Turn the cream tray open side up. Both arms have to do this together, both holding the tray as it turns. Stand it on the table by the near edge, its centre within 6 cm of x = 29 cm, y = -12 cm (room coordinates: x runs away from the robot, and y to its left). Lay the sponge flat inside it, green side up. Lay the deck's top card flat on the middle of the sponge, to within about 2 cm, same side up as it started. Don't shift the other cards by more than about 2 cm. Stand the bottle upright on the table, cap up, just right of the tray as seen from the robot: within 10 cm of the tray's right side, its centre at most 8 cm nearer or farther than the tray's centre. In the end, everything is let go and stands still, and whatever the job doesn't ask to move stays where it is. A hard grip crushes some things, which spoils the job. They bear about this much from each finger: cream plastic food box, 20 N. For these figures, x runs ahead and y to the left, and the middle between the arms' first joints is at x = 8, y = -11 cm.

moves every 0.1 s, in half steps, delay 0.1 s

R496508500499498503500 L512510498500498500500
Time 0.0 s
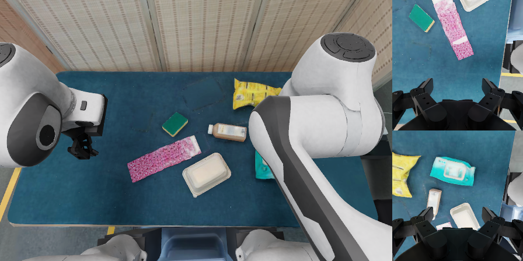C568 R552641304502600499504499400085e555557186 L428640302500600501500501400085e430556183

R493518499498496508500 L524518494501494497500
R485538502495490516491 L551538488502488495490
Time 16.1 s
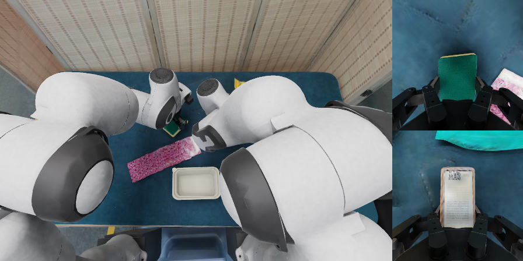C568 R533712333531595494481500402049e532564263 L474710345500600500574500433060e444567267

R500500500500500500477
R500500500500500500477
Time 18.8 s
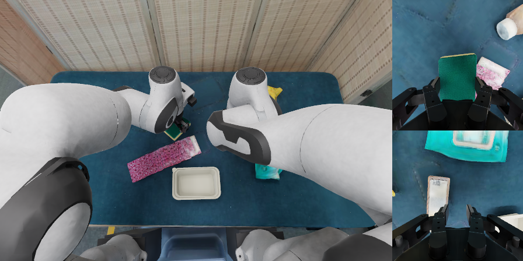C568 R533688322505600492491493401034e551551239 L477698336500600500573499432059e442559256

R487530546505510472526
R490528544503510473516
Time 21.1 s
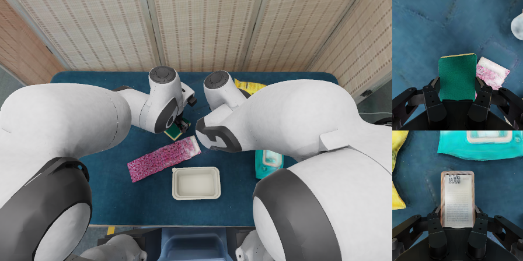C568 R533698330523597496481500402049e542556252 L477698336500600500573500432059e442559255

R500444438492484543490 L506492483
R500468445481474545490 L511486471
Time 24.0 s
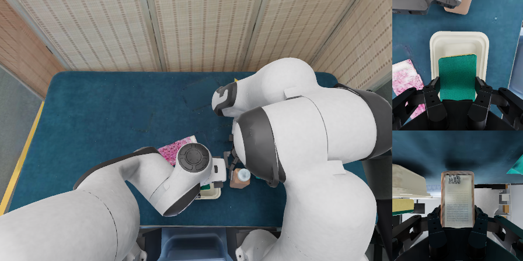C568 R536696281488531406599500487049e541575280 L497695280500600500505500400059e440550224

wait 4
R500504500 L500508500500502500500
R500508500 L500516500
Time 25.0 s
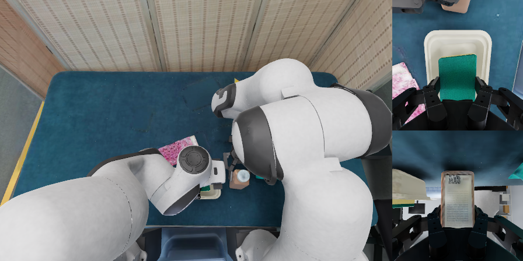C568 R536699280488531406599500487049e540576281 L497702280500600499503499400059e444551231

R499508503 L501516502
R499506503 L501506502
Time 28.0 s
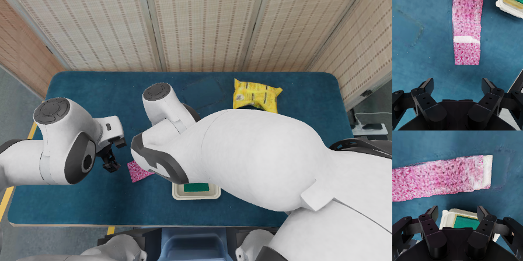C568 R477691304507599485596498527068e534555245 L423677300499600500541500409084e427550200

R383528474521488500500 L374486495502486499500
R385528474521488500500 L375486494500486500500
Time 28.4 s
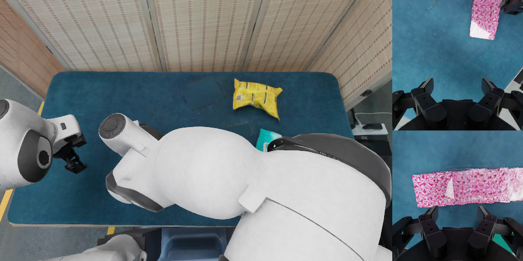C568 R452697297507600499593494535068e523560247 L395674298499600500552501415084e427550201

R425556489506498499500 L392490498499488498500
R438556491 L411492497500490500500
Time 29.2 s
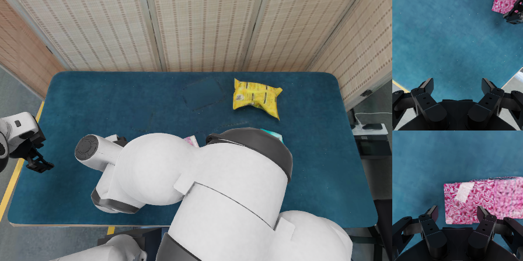C568 R434711294507600503593492537068e509570253 L371671297499600500561500420084e424549209

hold
hold
R503504501
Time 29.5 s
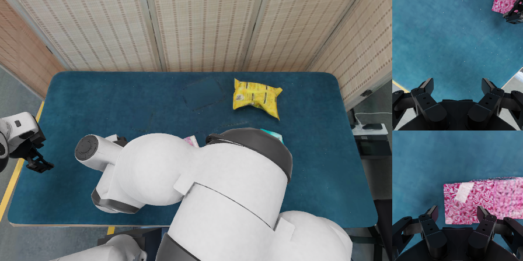C568 R435711294507600503593492537068e508570253 L371671297499600500560500420084e423549209

R504510503
R502512503
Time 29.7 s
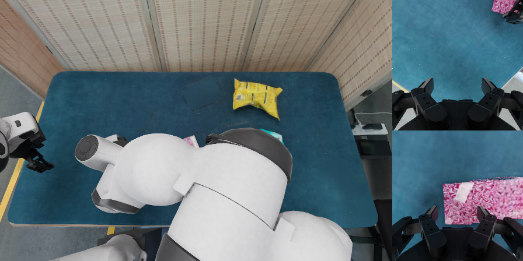C568 R435711294507600503593492537068e508571253 L372671297500600500560500420084e423549209

R500514504500498500500
R497514504
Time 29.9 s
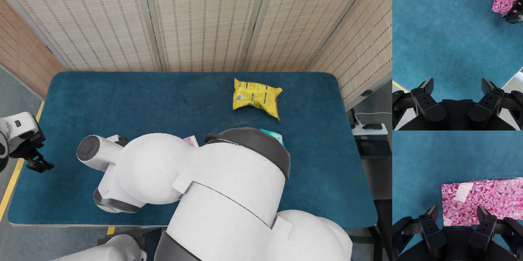C568 R435712294508600503593492537068e508571254 L372671297500600500560500420084e423549209

R497512504
R499512503
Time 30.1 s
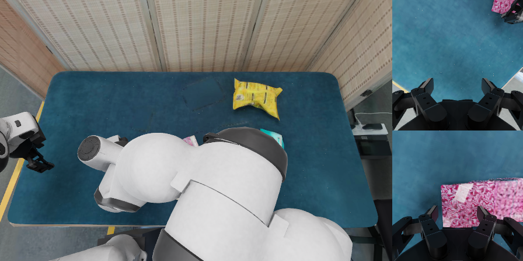C568 R435714295508600503592492537068e507572254 L372671297500600500560500420084e423549209

R499512503
R498510501
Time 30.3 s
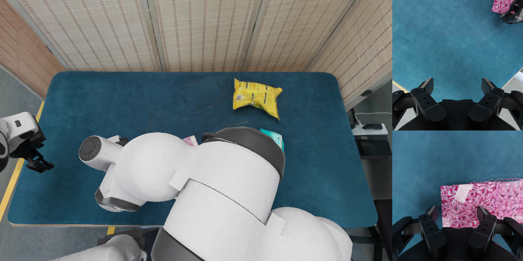C568 R435715295508600503592492537068e507573255 L372671298500600500560500420084e423549209

R498510501
R498508501
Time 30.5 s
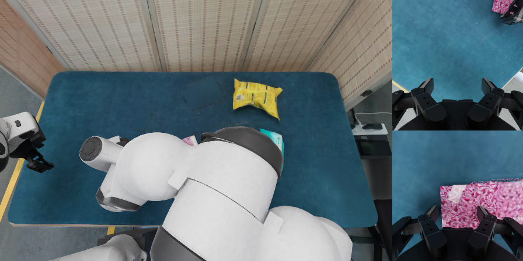C568 R435715295508600503592492537068e506573255 L372671298500600500560500420084e423549209

R500500500
hold
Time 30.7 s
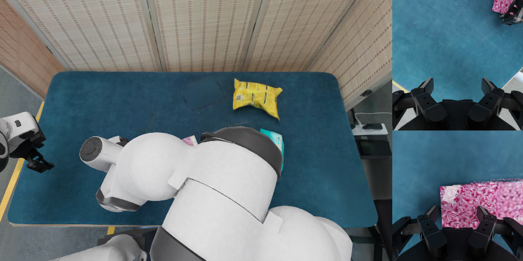C568 R435716295508600503592492537068e506573255 L372671298500600500560500420084e423549209

hold
hold
hold
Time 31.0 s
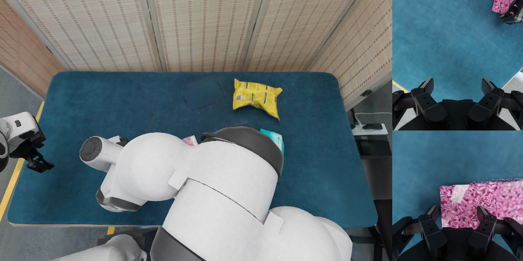C568 R435715295508600503592492537068e507573255 L372671298500600500560500420084e423549209

R500498500
R500498500500500500470
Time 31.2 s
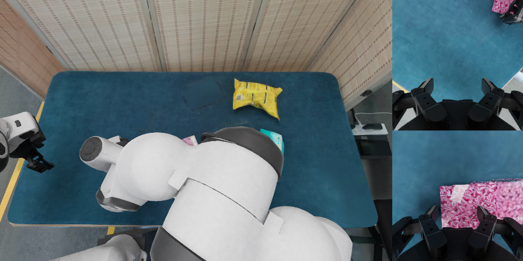C568 R435715295508600503592492537068e507573255 L372671298500600500560500420084e423549209

R500498500500500500470
R502498499500500500474
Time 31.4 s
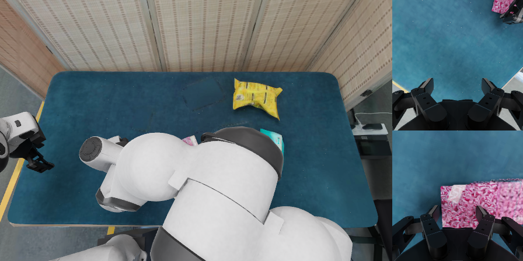C568 R435715295507600503592492537059e507573255 L372671298500600500560500420084e423549209

R505502502499500498484
R503504501499500498486
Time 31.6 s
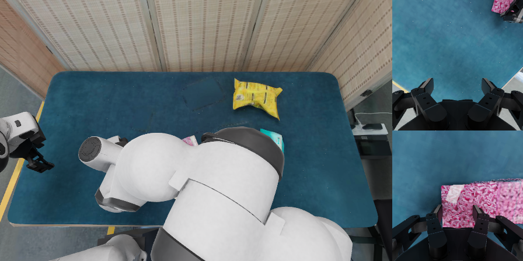C568 R435715294507600503592492537052e507573255 L372671298500600500560500420084e423549209

R503504501499500498486
R503504501500500500486
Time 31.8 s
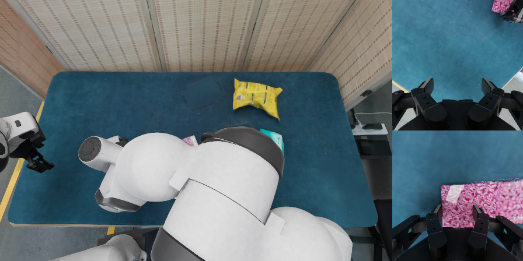C568 R435715295507600503592492537052e507573255 L372671298500600500560500420084e423549209

R503504501
R503504501
R503504501
R503504501
R503498501
R503494501
R509474500
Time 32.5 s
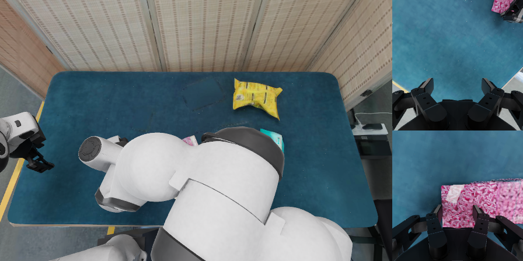C568 R435715295507600503592492537052e507572255 L372671298500600500560500420084e423549209

R514454497
R531432490498492501490
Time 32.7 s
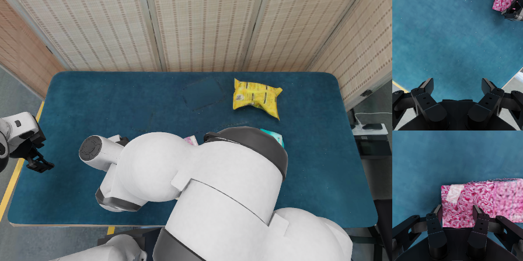C568 R436712295508600503593492537052e509571254 L372671298500600500560500420084e423549209

R549428485498484501490
R575446479497462502490
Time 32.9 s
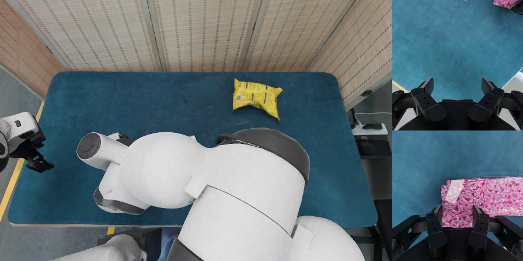C568 R438707294508600503591492539052e512567252 L372671298500600500560500420084e423549209

R589464476495440503490
R601484472494426506490
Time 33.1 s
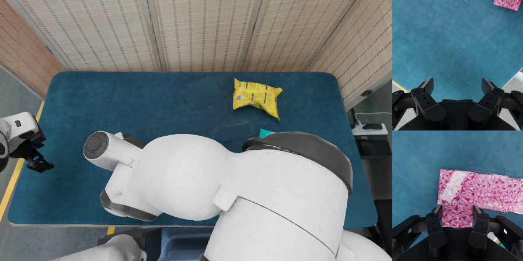C568 R448700292507600504582492557052e521560247 L372671298500600500560500420084e423549209

R603488475494422506490
R563492481496454505490
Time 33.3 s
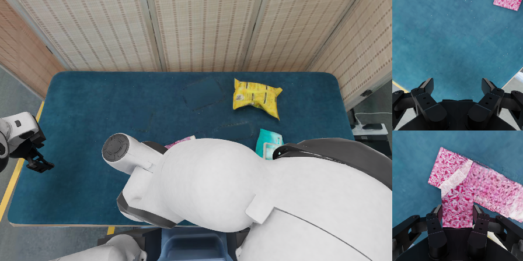C568 R460699290505600503562495579052e528556244 L372671298500600500560500420084e423549209

R555490483497456504490
R530494488497462502490
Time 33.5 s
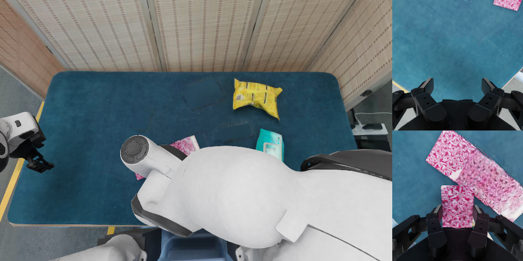C568 R467698288503600502547496588052e533554240 L372671298500600500560500420084e423549209

R572492481496452505490
R585492480496438505490
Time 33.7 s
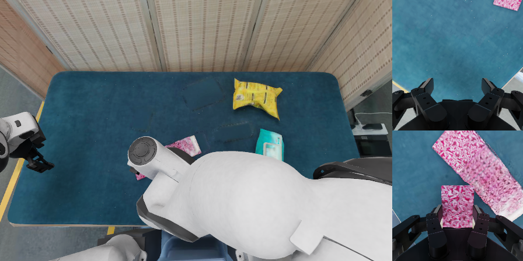C568 R471698286503600502538497593052e534553238 L372671298500600500560500420084e423549209

R608496472496438505490
R597504476499462503490
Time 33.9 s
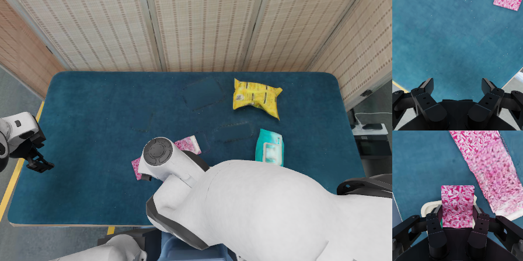C568 R482698284502600500509500600052e540551233 L372671298500600500560500420084e423549209

R573510483499486503490
R544510489
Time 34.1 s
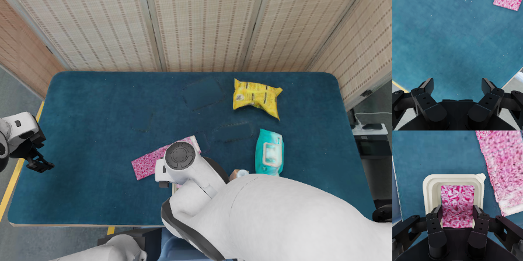C568 R492698281501600500499500600052e544549228 L372671298500600500560500420084e423549209

R531506494
R510500497
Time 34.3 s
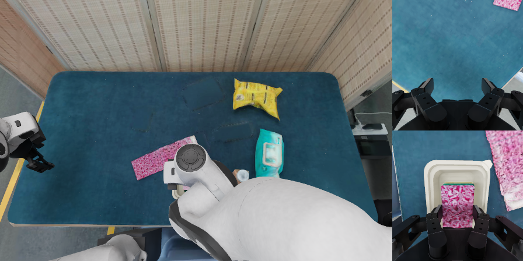C568 R496700280501600499498501600052e545549227 L372671298500600500560500420084e423549209

hold
R497496502
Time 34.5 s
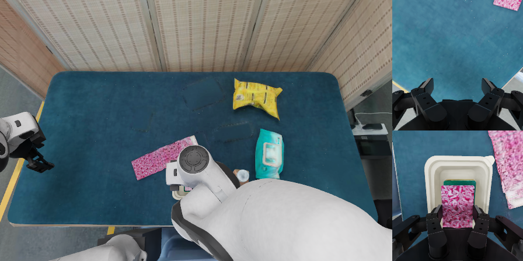C568 R497700280501600499497501600052e545549227 L372671298500600500560500420084e423549209

R497496502
hold
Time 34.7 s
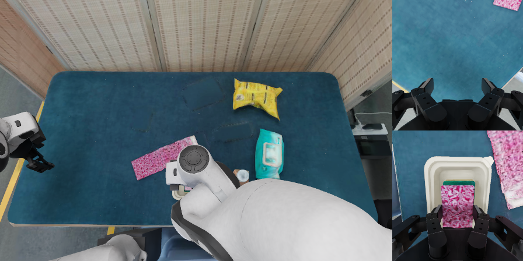C568 R497700280500600499497501600052e545549226 L372671298500600500560500420084e423549209

hold
hold
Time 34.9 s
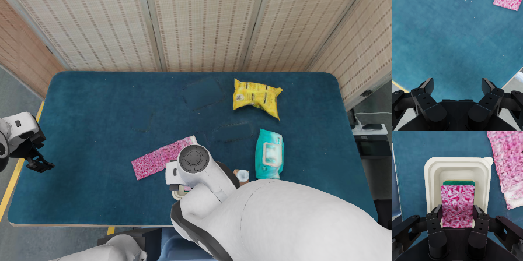C568 R497700280500600499497501600052e545549226 L372671298500600500560500420084e423549209

R498506501501502502490
R499516503
R499526503
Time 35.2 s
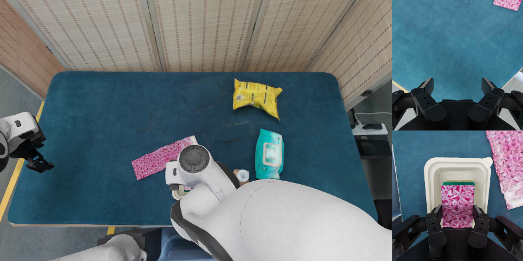C568 R497700280500600500498500600052e545549227 L372671298500600500560500420084e423549209

R499532503502502499490
R500522504
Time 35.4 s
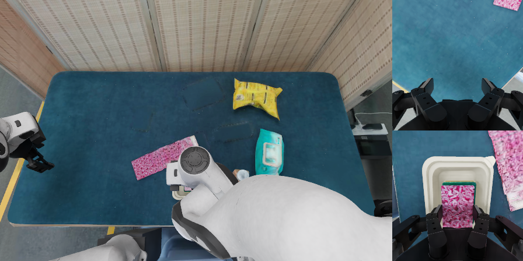C568 R497703280500600500498500600052e543550230 L372671298500600500560500420084e423549209

R499512503
R499504503501500502514
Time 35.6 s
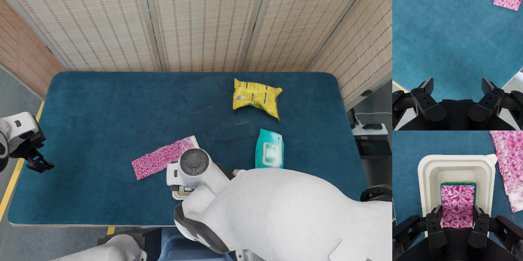C568 R497705280500600500499500600052e541550233 L372671298500600500560500420084e423549209

R498502501500500500509
R500502500500500500509
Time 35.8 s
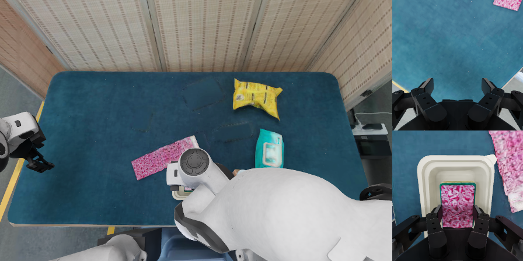C568 R497705281500600500499500600056e541550233 L372671298500600500560500420084e423549209

hold
hold
